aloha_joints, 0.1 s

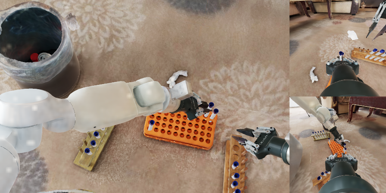R joints -49 46 -1 81 11 -10 -50, 452 -178 204, 27 65 -71, 93 -38 0, 24. L joints 17 -75 53 -50 -41 9 15, 544 -90 106, 34 -63 -70, -88 -47 -1, 12. Camera 87 -15 1212, 36 12 -92, 31 -95 0
[0.295, -1.311, 0.926, -0.873, -0.713, 0.159, 0.254, 0.12, -0.849, 0.795, -0.017, 1.417, 0.195, -0.177, -0.868, 0.24]

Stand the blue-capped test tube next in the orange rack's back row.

[0.304, -1.335, 0.934, -0.819, -0.707, 0.134, 0.265, 0.00, -0.849, 0.794, -0.017, 1.417, 0.195, -0.177, -0.868, 0.25]
